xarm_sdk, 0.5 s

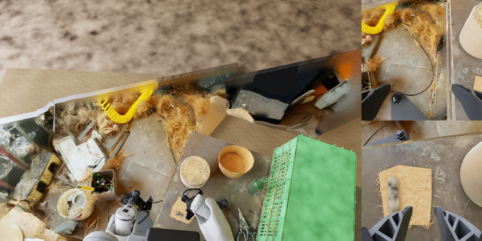R 248 -70 106, 16 22 -96, 91 -42 5, 32. L 264 184 180, 58 -13 -81, -17 -98 3, 82. Camera 59 -8 1447, 46 2 -89, 8 -100 2
right.set_servo_cartesian([248.1, -70.2, 106.1, 177.0, -15.6, 65.9])
right.set_gripper_position(329)
left.set_servo_cartesian([264.1, 183.8, 179.7, 178.0, -36.1, -8.8])
left.set_gripper_position(850)

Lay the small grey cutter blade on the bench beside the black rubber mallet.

right.set_servo_cartesian([199.2, -32.2, 58.5, 180.1, -12.1, 69.8])
right.set_gripper_position(327)
